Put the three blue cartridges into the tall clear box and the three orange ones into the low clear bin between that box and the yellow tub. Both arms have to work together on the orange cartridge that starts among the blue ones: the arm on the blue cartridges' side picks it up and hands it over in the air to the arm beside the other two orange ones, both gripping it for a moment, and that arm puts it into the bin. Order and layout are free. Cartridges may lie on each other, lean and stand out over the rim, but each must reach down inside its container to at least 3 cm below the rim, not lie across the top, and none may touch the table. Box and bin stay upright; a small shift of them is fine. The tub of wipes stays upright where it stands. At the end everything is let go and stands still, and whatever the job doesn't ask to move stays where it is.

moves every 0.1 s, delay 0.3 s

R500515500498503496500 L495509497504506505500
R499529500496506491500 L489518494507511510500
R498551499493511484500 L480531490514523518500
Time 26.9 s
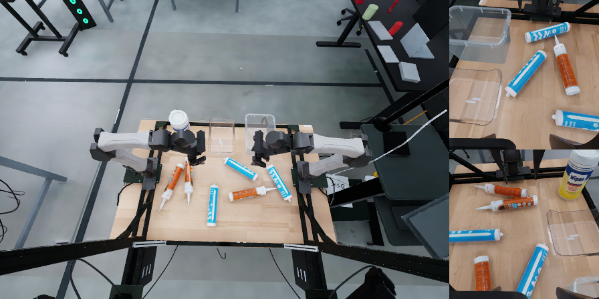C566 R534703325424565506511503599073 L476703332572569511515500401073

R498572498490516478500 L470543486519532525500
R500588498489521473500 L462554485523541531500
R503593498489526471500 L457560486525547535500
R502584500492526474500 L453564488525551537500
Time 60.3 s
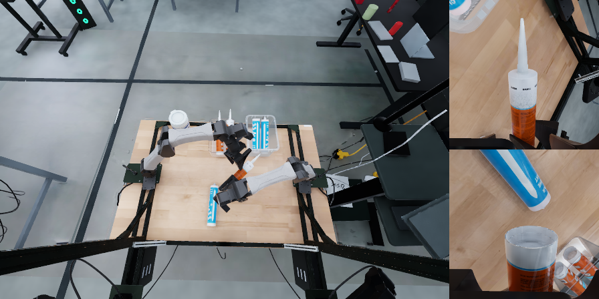C566 R517736308479591536433460563043 L519715323546582465555443438074

R500497500
R500497500
R500498500
R500498499
R500498499
R500498499
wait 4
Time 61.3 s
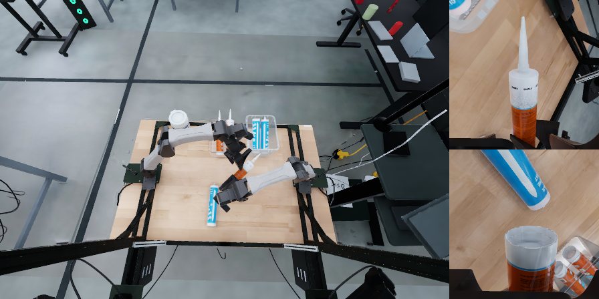C566 R517735308479591536434460563043 L519715323546582465555443438074

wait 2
L505511496499499501500
L510522492
L517531487
L524536483499498501500
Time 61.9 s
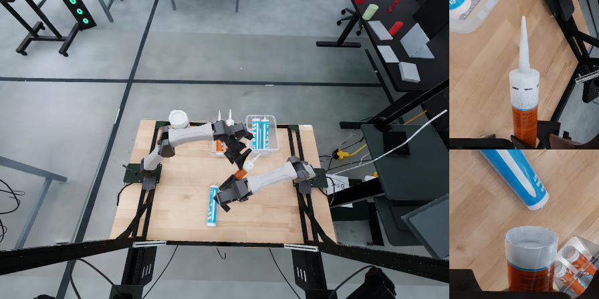C566 R517735308479591536434460563043 L519716323546582465555443438074

L526534482
L523532485
L518526490
L515519493
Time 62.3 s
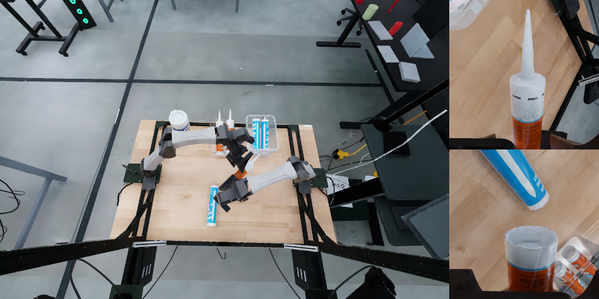C566 R517735308479591536434460563043 L523724319545582465555444439074

L512513496500498499460
L508510496500499500460
L505508496499499500473
L503509499500499501489
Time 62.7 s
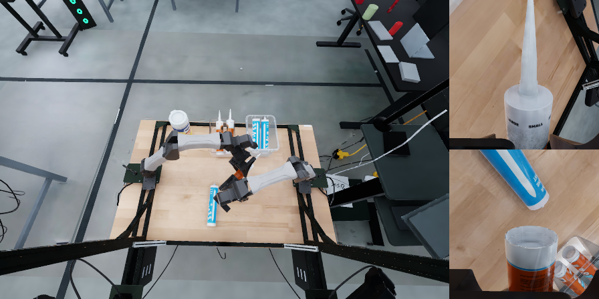C566 R517735308479591535434460563043 L527729317546582465556443440052

L503506499500499501490
L503503500501499501490
L503503500
L503503500
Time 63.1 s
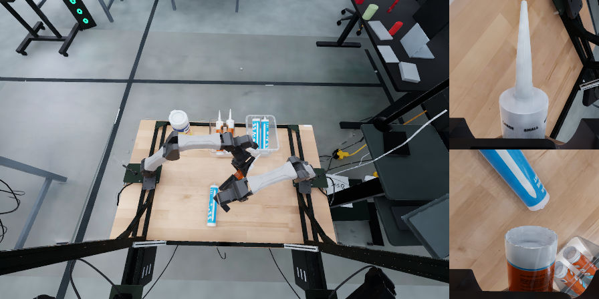C566 R517735308479591535434460564043 L527729317546581464555442440044

L503503500
L503503500
L503503500
L503503500
L503503500
L502503499
L502503499
L502503499
L502503499
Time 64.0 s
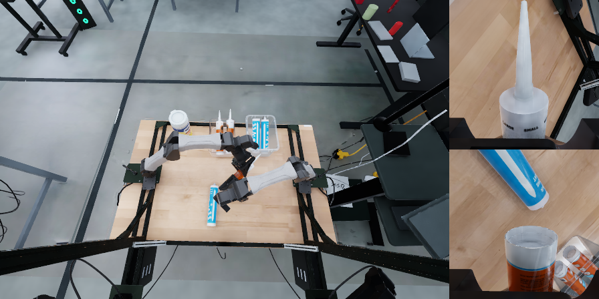C566 R517735308479591535435460564043 L527729317546581464555442439044

L501503500
L501502500
L501502501
L501502501
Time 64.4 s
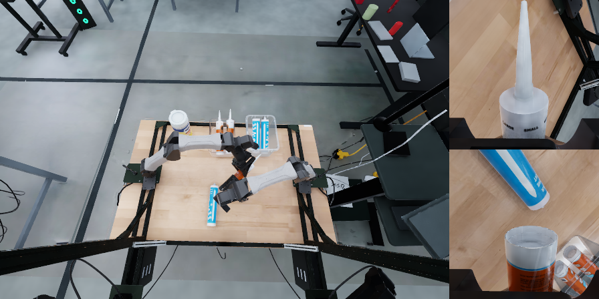C566 R518735307479591535435460564043 L528729316546581464555442439044

L501502501
R501504499500499498532 L500501502
R504508498499499497532 L500499502500500500490
R504507498499500497524 L499498502
R504507497498501498500 L498488498496503497490
R504497490497502499500 L498477495495504494490
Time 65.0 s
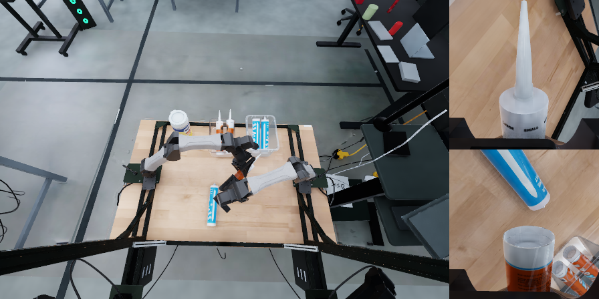C566 R518735308479591536433460562073 L528733318544584469559447439044

R504489484497502498500 L499474494495504493490
R496479467493495500500 L499474494495505493490
R487477451488488500500 L499474494495505493490
R477492439484478503500 L494468506495504493490
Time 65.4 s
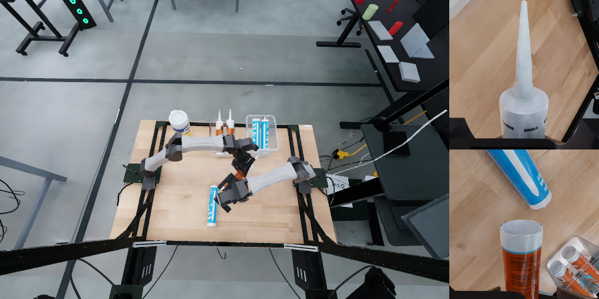C566 R517730307478591535432459561074 L528736318542586470561449439044

R469509435481470506500 L489463518496503493490
R459539444482464499492 L485461541498498492490
R446553450481460496492 L482464562499493492490
R444557458482460493500 L477470577501488492490
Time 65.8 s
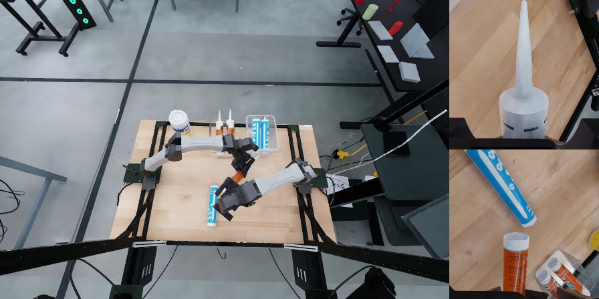C566 R510723292465592518422460549071 L527731320545583467557445439044

R449568468485462488500 L478474582502484492490
R467564476489468489500 L479476581504481491490
R481554478490474491500 L481475579505479489490
R496536481492483493500 L482479579506476488490
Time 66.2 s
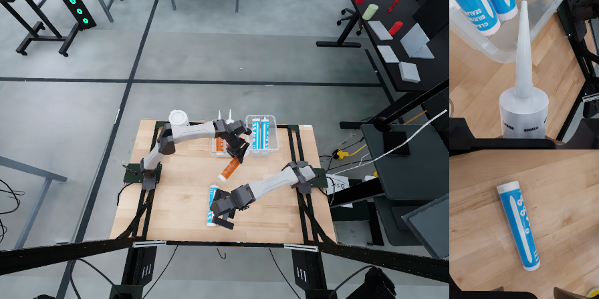C566 R493736283466594493408468522066 L518723345554581476564443449044

R497524482493490496500 L483482582507472488490
R499523485494495496500 L487490580507470488490
R500523488495498496500 L489496577508469489490
R501523489495500496500 L495501560507473490490
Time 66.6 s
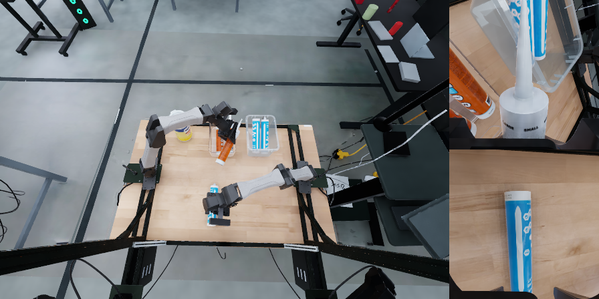C566 R490741282472595485404472507066 L510719366563578491570440461044

R502523490495501496500 L499502547507478491490
R503523492496501495500 L505496530506486492490
R503518494498501496500 L509489518505492493490
R502511496499502497500 L509483513505495493490
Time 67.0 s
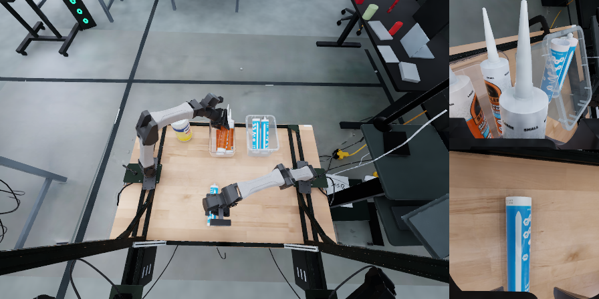C566 R489742281472594482404472505066 L503723385565575513576438479044

R500501498 L508484510505496494490
R499494498 L506485509504497495490
R499491499 L505487507504498495490
R501493500 L504488506503498496490
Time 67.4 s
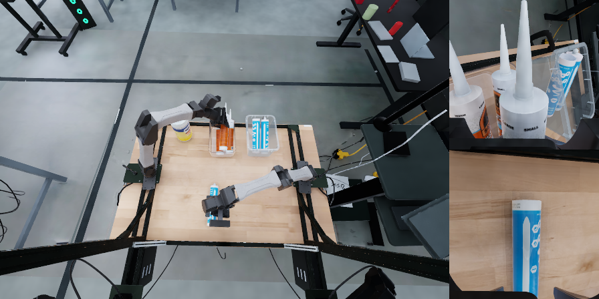C566 R491749280477595481403477507066 L504724388566573518575436482044

R502496501 L503491504502499497490
R502497502 L501496502
R501497502
R501499502 L500502500
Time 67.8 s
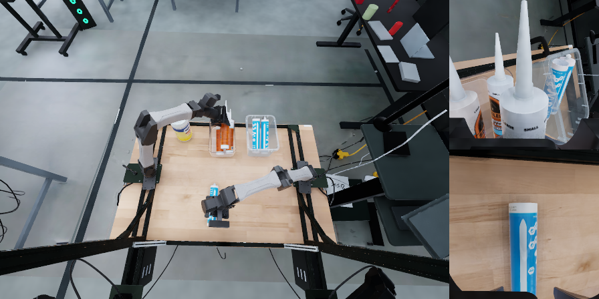C566 R490747279475595481403476507066 L505720389569570521573434481044

L500502500
L500502500
hold
hold
